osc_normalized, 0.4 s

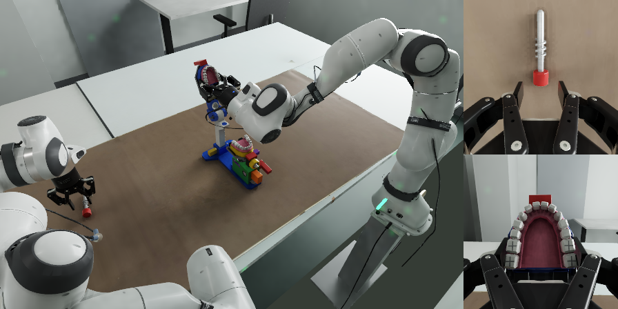R 618 39 341, 99 1 13, 1 -100 1, 73. L 590 595 63, -7 1 -100, -18 -98 0, 52. Camera -175 522 868, 57 -42 -70, -59 -81 0

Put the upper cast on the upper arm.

[0.002, -0.001, 0.001, 0.000, 0.000, 0.000, 0.25, 0.000, 0.000, 0.000, 0.000, 0.000, 0.000, -0.19]
